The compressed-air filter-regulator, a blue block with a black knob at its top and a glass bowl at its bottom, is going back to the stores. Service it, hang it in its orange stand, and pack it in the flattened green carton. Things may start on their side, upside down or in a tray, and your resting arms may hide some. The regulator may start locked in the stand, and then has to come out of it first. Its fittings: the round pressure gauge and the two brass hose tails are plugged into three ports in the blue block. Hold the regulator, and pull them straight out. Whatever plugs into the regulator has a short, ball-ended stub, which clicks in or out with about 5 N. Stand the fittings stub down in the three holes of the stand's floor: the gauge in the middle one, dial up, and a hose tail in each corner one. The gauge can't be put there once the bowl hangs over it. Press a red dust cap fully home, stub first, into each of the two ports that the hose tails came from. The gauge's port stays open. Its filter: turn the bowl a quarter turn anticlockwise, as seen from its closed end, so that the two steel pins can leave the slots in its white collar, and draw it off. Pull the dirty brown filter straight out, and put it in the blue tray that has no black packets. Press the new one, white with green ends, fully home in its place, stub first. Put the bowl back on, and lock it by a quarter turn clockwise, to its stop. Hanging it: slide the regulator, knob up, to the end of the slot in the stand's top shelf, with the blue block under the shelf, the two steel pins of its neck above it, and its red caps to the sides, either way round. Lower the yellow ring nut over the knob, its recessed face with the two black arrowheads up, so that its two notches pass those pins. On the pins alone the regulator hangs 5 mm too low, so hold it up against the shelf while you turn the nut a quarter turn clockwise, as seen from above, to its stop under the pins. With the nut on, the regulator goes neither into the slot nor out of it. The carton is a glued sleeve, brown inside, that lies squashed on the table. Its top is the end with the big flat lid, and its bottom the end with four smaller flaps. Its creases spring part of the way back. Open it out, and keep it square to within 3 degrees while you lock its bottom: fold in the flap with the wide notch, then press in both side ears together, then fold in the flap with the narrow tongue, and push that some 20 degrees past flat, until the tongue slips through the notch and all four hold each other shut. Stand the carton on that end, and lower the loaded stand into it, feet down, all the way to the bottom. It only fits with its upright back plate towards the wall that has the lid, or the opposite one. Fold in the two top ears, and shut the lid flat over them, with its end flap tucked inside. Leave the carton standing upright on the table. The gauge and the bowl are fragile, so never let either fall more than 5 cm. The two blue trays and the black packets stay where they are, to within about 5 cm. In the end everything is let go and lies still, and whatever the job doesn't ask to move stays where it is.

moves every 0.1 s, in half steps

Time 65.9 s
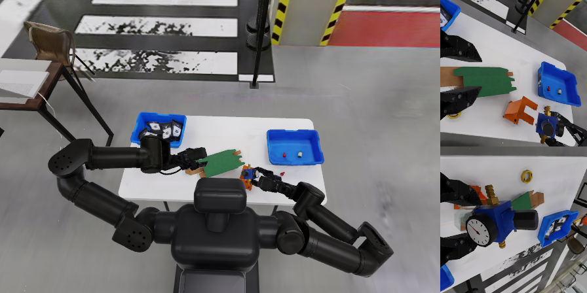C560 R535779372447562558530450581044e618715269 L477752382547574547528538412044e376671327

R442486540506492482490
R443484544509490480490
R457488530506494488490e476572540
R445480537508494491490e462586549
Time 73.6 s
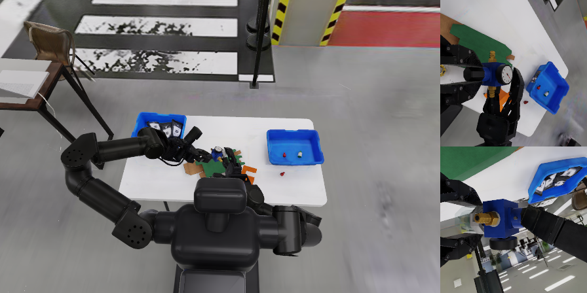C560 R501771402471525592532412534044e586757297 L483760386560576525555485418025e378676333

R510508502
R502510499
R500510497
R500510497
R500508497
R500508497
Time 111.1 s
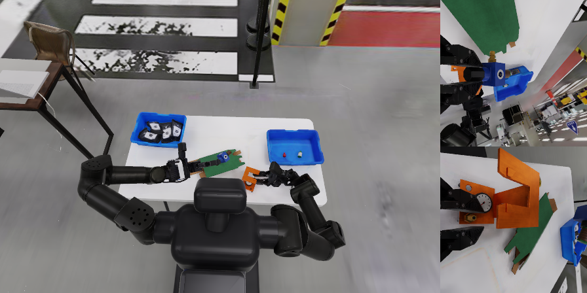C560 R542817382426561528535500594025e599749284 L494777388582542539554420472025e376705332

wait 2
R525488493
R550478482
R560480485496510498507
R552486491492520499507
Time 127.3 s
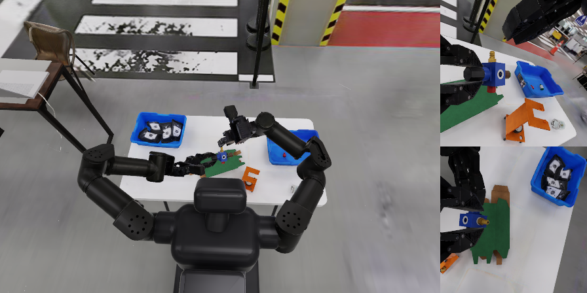C560 R500758402471593524591520535030e585708347 L490776394571547552510567427025e380693338

L501486486523498512490
L501490489519498510490
L501492489518498509490
Re507478502 L500490490519498510490
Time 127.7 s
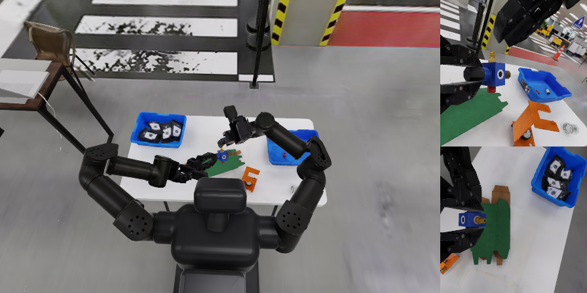C560 R499758402470592524591520536030e585708347 L489773393566543561506579438025e381692340

Re507478502 L501490489519498510490
L502496490509498505490
L504502492
L500500497
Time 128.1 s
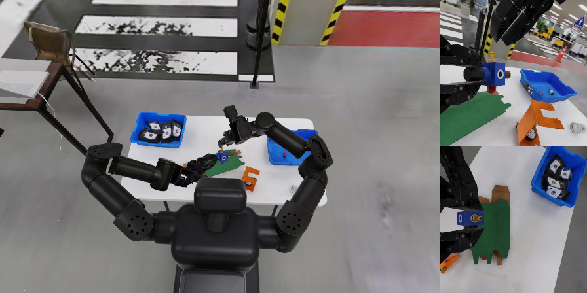C560 R500758402471593524591520535030e586706347 L490772392564542564504582443025e383692341

L501498502
L501498502
hold
hold
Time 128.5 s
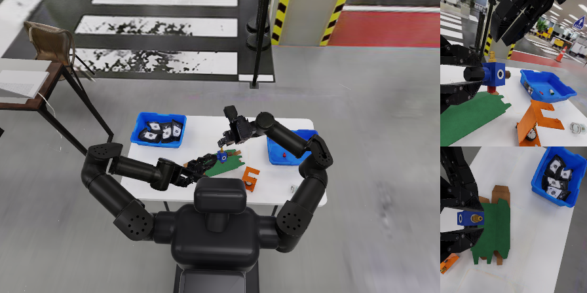C560 R500758402470593524591520535030e585706347 L490772392564542565504582443025e383692341

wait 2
R493518504
R486538509
R485548507498498501500
R488542504
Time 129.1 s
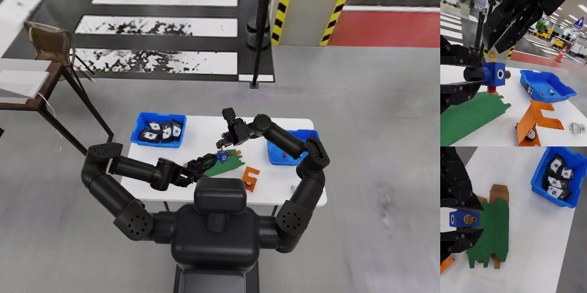C560 R497764404470592524591521536030e584708348 L490772392564542565504582443025e383692341

R493530504498498501500
R494516499498498501470
R498506501500500500470
R498502501500500500481
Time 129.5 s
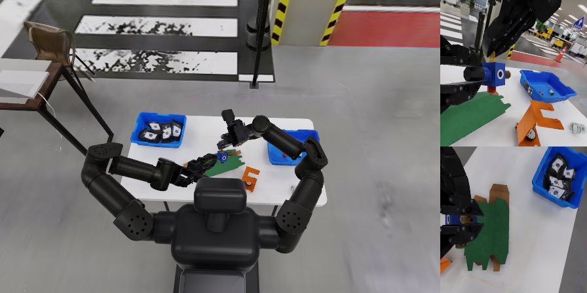C560 R496767404469592523591522537012e583710348 L490772392564542564504582443025e383692341

R500502500500500500489
R500502500500500500489
R500502500500500500489
R498496504
R499492508
R500486510
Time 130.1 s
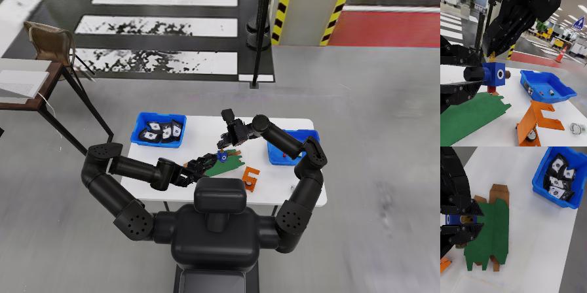C560 R496766404469592523590522537012e582709348 L490772392564541565504582443025e383692341

R499484511
R500478516 L500502497
R498470520 L499504496
R499478514 L499502496
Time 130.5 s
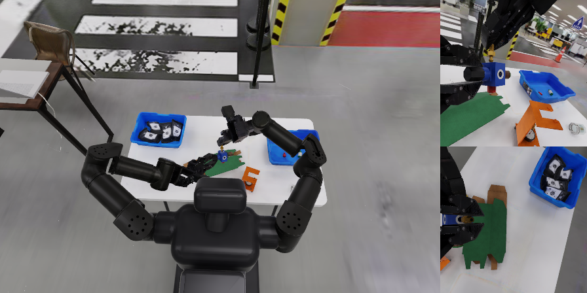C560 R496763407469592523591522536012e581707349 L490772391565541564504582443025e383692341

R499490506
L497502503
L497502503
L497502503
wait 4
R520470489507492502490
R539440478512484506490
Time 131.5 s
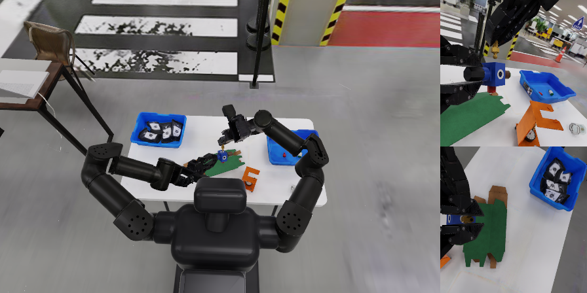C560 R499759405467591524589522541012e584706348 L490772392564541565504582443025e383692341

R553456473516482507490
R555490463518480509490
R550510460513482507490
R547514459512484506490
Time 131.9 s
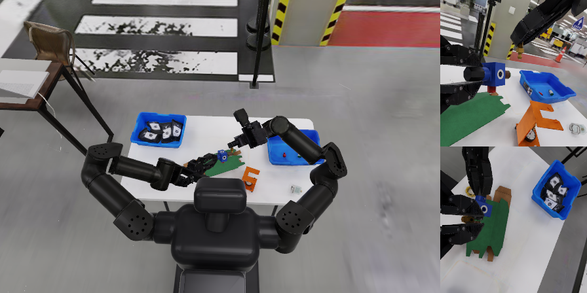C560 R509756399458586529581521555012e598708338 L490772392564541565504582443025e383692341

R547520456513482507490
R550526454513482507490
R550524454513482507490
R552524453513480507490
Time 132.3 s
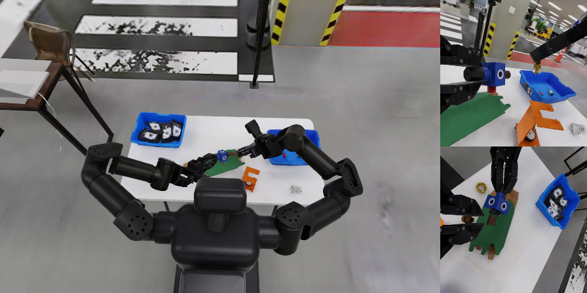C560 R520760391449580532571518568012e609711322 L490772392564541565504582443025e383692341

R552526453514480504490
R550526451514482504490
R549526450512482506490
R551528448512482506490
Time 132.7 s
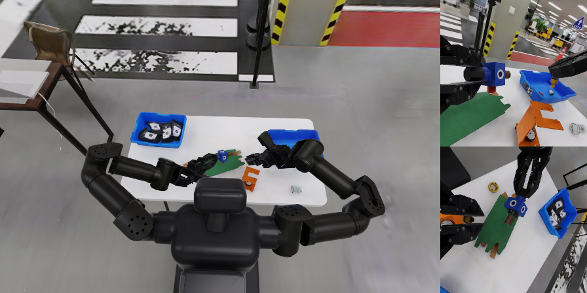C560 R530764383441574534561512578012e620705303 L490772392564541565504582443025e383692341

R551530448512480506490
R553536444509480505490
R551538445509482505490
R552538447509482505490
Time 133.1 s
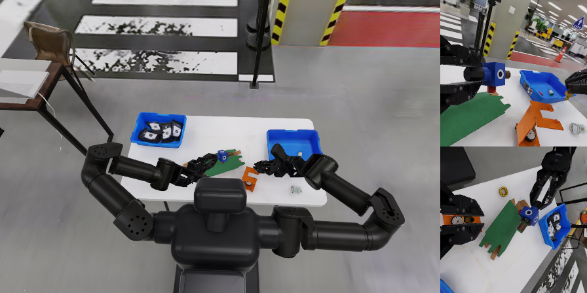C560 R540768374433567532548505588012e623693287 L490772392564541565504582443025e383692341

R557538446509482505490
R556536449509484505490
R546552458507486505490
R535568467505490503490
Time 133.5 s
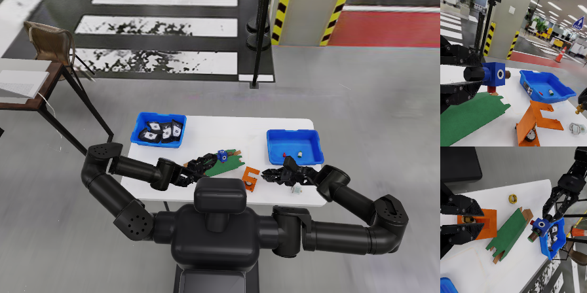C560 R549775366427561529537499593012e623688283 L490772392564541565504582443025e383692341

R526568471504492502490
R512570483
R499574493
R491574495
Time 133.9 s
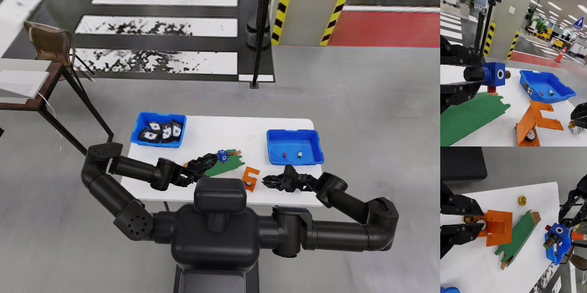C560 R551789364426561529534497594012e623697286 L490772392564541565504582443025e383692341

R489574499
R484574500
R484572500
R474556503
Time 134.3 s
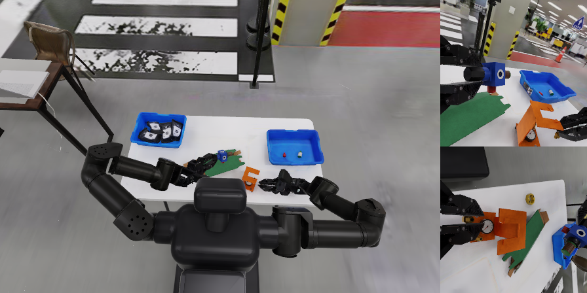C560 R548803365426561529534498594012e622708290 L490772392564541565504582443025e383692341

R468540505
R469528507e488544504
R484518503e492530499
R484512503
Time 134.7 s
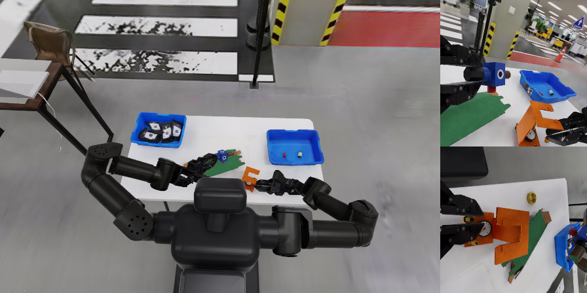C560 R543808367426561528534498594012e620715291 L490772392564541565504582443025e383692341

R484512505
R481508505
R487506506
R487506503
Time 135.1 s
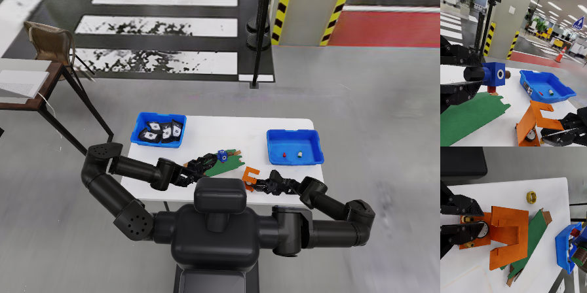C560 R539810368426561528534498594012e619718292 L490772392564541565504582443025e383692341

R487506503
R487506503
R488506504
R494504502
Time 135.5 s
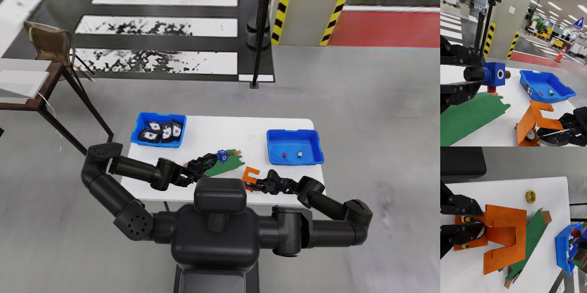C560 R537811369426561528534498594012e618720293 L490772392564541565504582443025e383692341

hold
hold
hold
R496500493
R493500488
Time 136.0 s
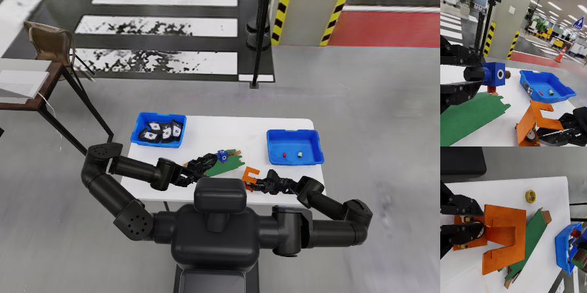C560 R536811369426561529534498594012e618720293 L490772392564541565504582443025e383692341

R494500487
R497508490
R499512496
R499514496
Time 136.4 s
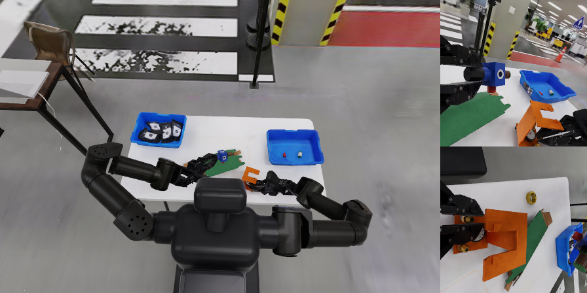C560 R536812368426561528534498594012e618720293 L490772392564541565504582443025e383692341

R499514496
R499516496
R497516497
R499516496
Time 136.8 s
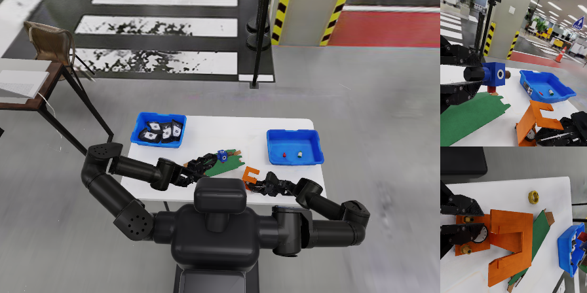C560 R536815368426561529534498594012e617722293 L490772392564541565504582443025e383692341

R499514496
R499510496
R499506496
R501506494
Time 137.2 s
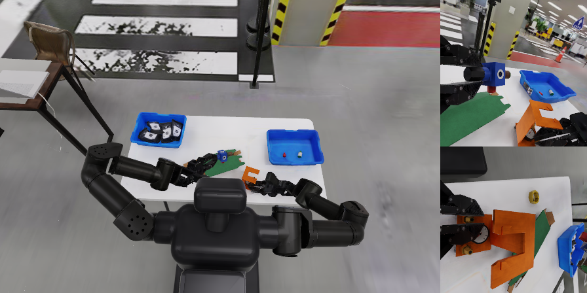C560 R536816368426560529534498594012e616723293 L490772392564541565504582443025e383692341

R501506494
R501506494
R501506494
R501506494
R501506494
R501506494500500500514
R501506494500500500514
R501506494497500500512
R499500498498500501505
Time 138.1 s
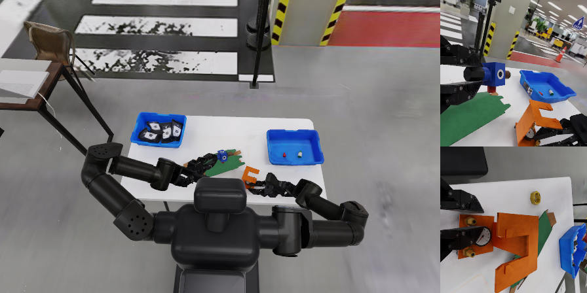C560 R536817367426561528534498594024e616723293 L490772392564541565504582443025e383692341

hold
hold
hold
hold
R525490490
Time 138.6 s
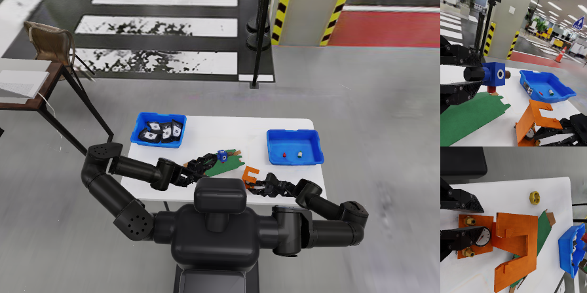C560 R536816367425560528534498594025e617722293 L490772392564541565504582443025e383692341

R552480481
R562460488497506497511
R555442501496512495511
R543424521492518494508
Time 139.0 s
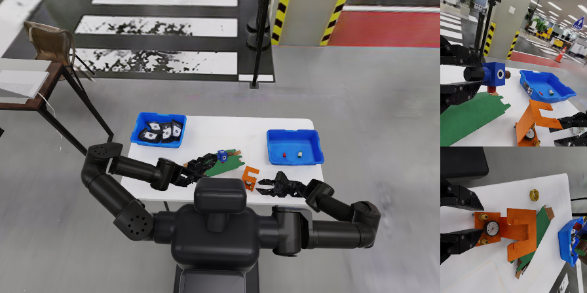C560 R548807366429563531541501591034e621711289 L490772392564541565504582443025e383692341

R536418535487524493500
R532430549488528492500
R536454551488530492500
R536472548487532493500
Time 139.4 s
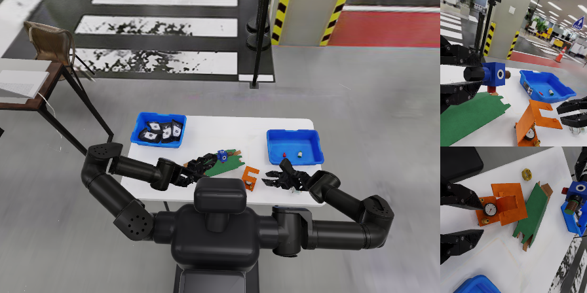C560 R556797375440570539561508579036e623701288 L490772392564541565504582443025e383692341

R540480550487532490500
R539486551487532490500
R537488555488532492500
R539492554487532493500
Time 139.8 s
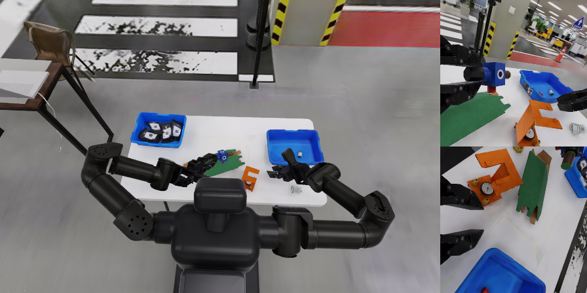C560 R565796384455579543579512561036e623702291 L490772392564541565504582443025e383692341

R541494554485532491500
R543492556487532490500
R541490557488532492500
R541492557488534492500
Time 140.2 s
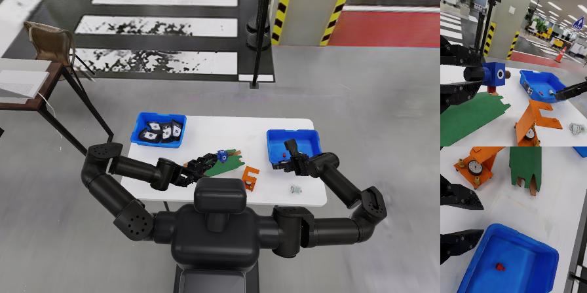C560 R574796394472586542592512538036e620709299 L490772392564541565504582443025e383692341

R541492557487534493500
R543494556487534493500
R544496557488534492500e466546559
R544506554487534493500e459544564
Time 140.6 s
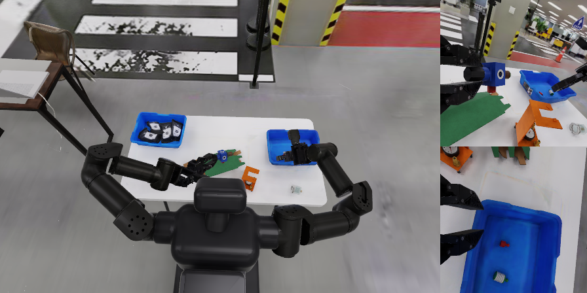C560 R582797404487592537599508513036e614717310 L490772392564541565504582443025e383692341

R540512552485534494500
R540526550487532493500
R533536543488528494500
R526536528489520496500
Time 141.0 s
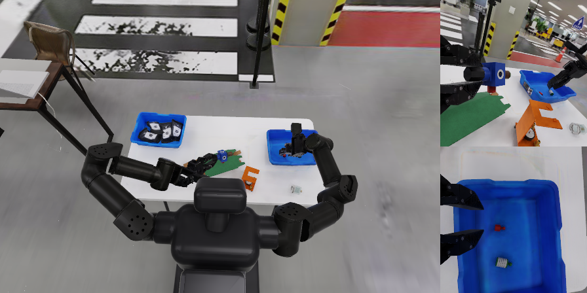C560 R590803413499596529600504491036e605723322 L490772392564541565504582443025e383692341

R516532520493514498500
R516532513495510497500
R512530508497508497500
R508522509499506498500
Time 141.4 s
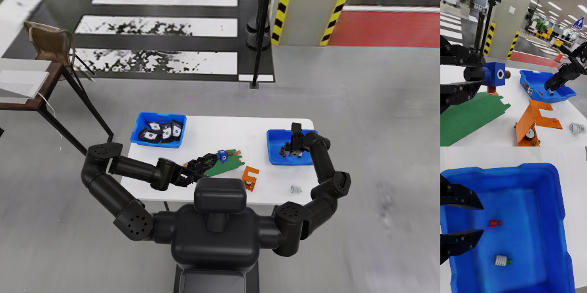C560 R592809415502596526599502484036e601724327 L490772392564541565504582443025e383692341

R508520506497504500500
R505516506497504500500
R507512505
R505512506499504498500
